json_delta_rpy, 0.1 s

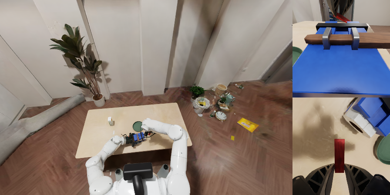R 521 -122 106, 23 -17 -96, 61 79 1, 15. L 479 8 21, 19 -91 -36, -98 -21 0, 65. Camera -78 -30 1257, 68 -5 -73, -7 -100 0

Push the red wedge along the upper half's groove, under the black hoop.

{"right": {"position": {"x": -2.6, "y": 3.4, "z": 4.2}, "rotation": {"roll": 0.2, "pitch": -1.0, "yaw": -3.9}, "grip": 0.00}, "left": {"grip": 0.29}}
